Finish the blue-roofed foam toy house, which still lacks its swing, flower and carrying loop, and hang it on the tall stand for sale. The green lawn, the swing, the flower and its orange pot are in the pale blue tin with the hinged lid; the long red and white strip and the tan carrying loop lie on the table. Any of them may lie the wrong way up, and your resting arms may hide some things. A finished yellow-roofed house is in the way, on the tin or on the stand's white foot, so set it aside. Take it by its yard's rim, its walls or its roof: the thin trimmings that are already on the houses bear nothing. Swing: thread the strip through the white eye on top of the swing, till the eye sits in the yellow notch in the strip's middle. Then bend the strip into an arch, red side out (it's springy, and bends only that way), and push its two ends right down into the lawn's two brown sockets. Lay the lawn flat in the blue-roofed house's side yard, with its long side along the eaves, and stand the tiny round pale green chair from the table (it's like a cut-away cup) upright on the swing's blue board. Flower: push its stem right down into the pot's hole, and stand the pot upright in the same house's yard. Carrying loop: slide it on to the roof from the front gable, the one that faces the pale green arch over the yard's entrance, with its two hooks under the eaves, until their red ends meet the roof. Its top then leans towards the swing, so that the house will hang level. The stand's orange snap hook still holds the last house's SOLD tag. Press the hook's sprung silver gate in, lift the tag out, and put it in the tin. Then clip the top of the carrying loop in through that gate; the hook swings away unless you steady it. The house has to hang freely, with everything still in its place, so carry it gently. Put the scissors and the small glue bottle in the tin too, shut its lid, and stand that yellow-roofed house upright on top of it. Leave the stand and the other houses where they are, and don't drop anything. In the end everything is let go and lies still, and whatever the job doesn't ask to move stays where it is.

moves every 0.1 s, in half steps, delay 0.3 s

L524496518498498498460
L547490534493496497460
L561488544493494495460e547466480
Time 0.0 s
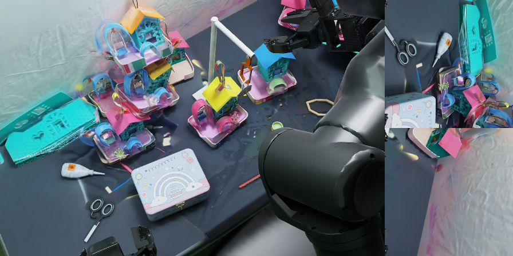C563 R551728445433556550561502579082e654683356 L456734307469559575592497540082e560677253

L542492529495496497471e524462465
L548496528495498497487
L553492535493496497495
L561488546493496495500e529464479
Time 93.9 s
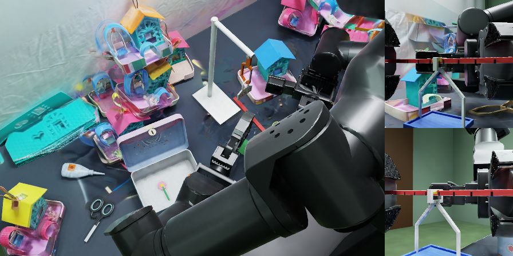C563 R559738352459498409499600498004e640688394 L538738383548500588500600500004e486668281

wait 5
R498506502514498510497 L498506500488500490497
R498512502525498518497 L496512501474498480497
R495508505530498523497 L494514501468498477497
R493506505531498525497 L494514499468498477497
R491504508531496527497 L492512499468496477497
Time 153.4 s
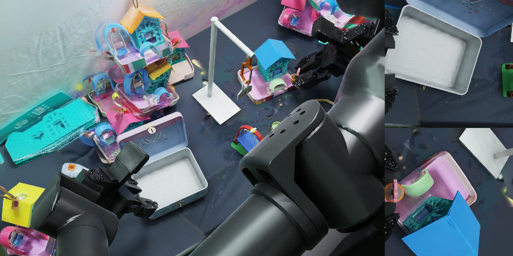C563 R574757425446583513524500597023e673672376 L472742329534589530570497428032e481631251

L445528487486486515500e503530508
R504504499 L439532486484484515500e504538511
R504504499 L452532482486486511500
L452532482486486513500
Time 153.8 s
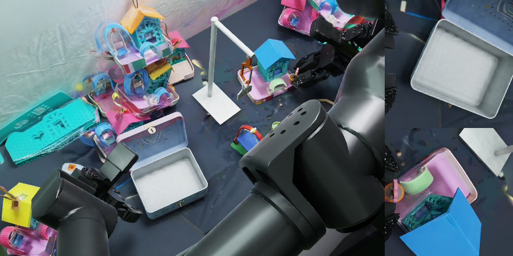C563 R574758425446583513524500597023e672673377 L461748326523595522577497436032e480634253

L448532481484486513500
L453528484486488511500
L474518490491494506500
L480514491493494505500
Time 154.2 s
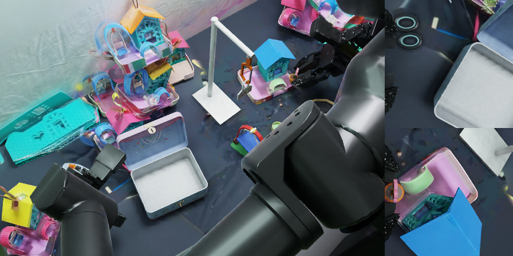C563 R574758425446583513524500597023e672673377 L450754322511598514583498445032e480641256

L478516490493494505500
L478516490493494505500
L482514491493494505500
L486512492494496503500
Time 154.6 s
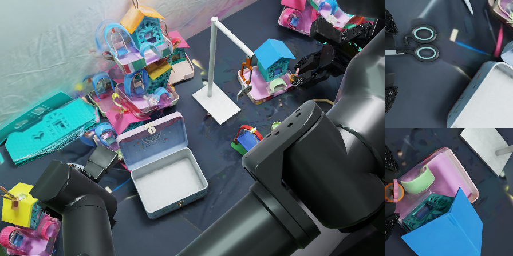C563 R574758425446583513524500597023e673672377 L443757320505600507586499450032e480645259

L489510494496496503500
L489508494
L491508497496498503500
L491506497
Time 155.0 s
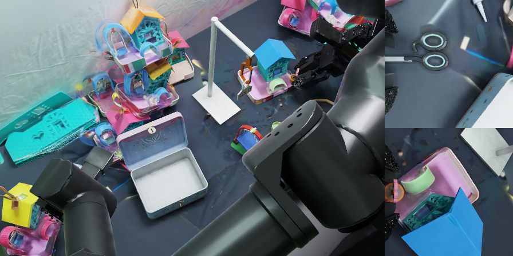C563 R574758425446583513524500597023e673672377 L439759319502600503588500453032e480647262

L493506497496498501500
L493506493
L498506498
L500504498
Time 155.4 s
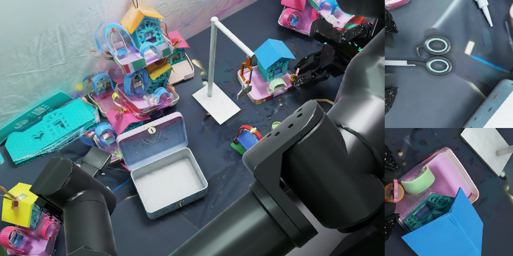C563 R574758425446583513524500597023e673672377 L437760318500600502589501454032e479648263

hold
hold
L502502500
L504502499
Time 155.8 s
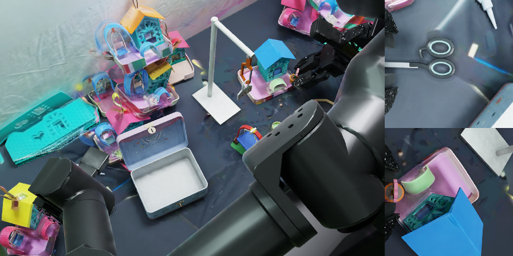C563 R574758425446583513524500597023e672673377 L437761318500600501589500455032e479649263

L502502500
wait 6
R498504502
R497510505
R494512509500502500490
R494510511
R492510510
R493508507
R494508509
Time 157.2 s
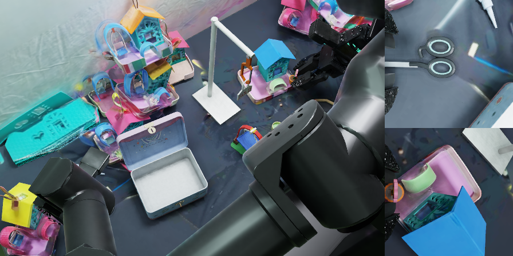C563 R574760426446583513524500597023e672673377 L437761318500600501589500455032e479649263

R494508511
R494506509
R495508507
R495510505
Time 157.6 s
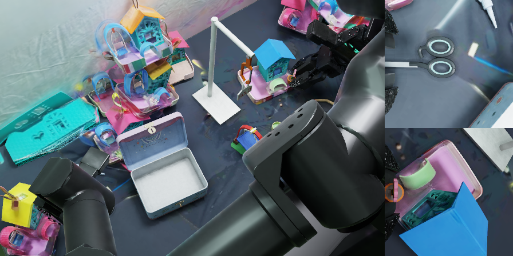C563 R573762427446583513524500597023e670674378 L437761318500600501589500455032e479649263

R496508503
R496506503
R496508503
R496508503
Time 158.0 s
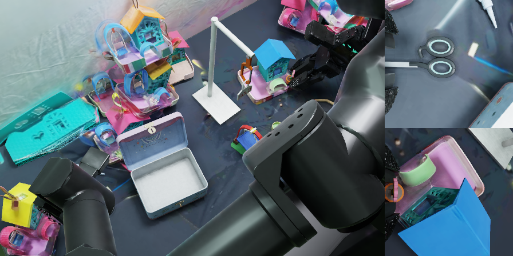C563 R573764428446583513524500597023e670675379 L437761318500600501589500455032e479649263

R498510502
R500500500
R500500500
hold
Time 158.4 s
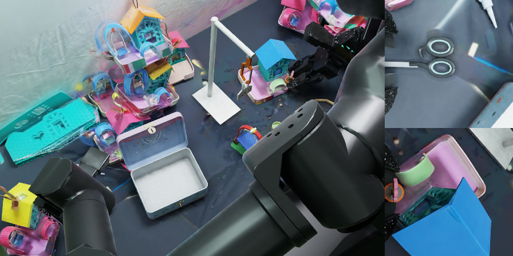C563 R572766428446583513524500597023e669676379 L437761318500600501589500455032e479649263

hold
hold
R500500502500500500514 L502512498500498502495
R500500500500500500506 L506524497500498502495
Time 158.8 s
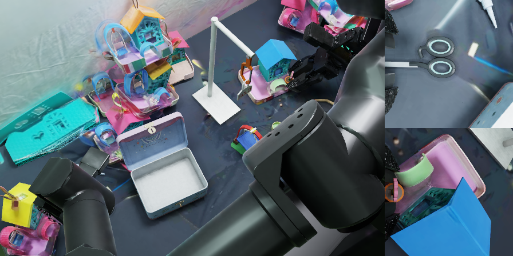C563 R572766428446583513524500597023e669676379 L437761318500600501589500455032e479649263

R504494499 L504530497500498502492
R508490499 L500530498500498502495
R515478495 L496530501
R517472493 L496526501
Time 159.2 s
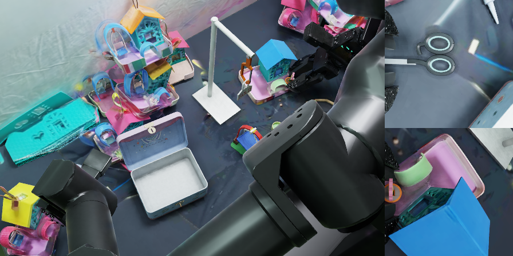C563 R572766428446583513524500597029e669675379 L438764317500600500590500455028e480650264

R513478496 L496518503
R511482496 L494508501
R511482496 L494502503
R511482496 L494500501
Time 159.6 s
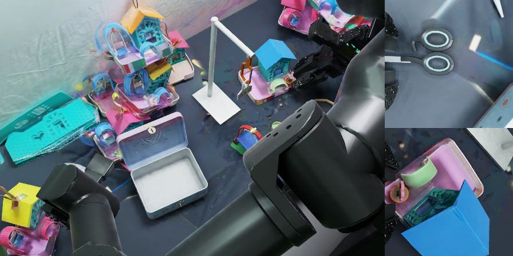C563 R575762427446583514524500597029e672673378 L438769317501600500590499456025e481653266

R508486497 L494500501
R506488497 L494500503
R506490497 L492500503
R506490499 L492500503
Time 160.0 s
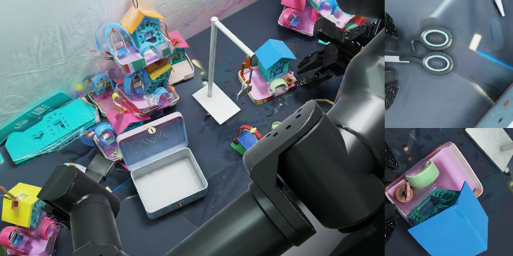C563 R577759427446583514524500597029e674671377 L438770317501600500590499456025e481654266

R508490497 L494500503
R506490497 L494500503
R502494498 L494500503
R500496500 L494498503
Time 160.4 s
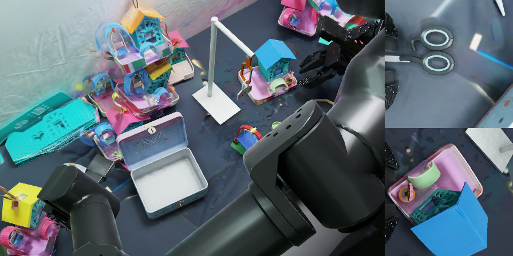C563 R578757426446583514524500597029e675670376 L438770317501600500590499456025e481654266

L494498503
L492500503
L492500501
L492500501
L494498503
L494498503
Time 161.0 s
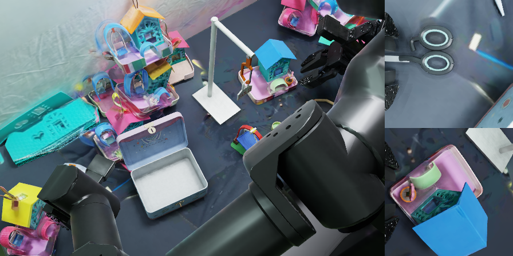C563 R578757426446583514524500597029e676670376 L438770317501600500590499456025e481654266

L494498503
L492500501
L492500501
L494500501
L496500501
L496500501
hold
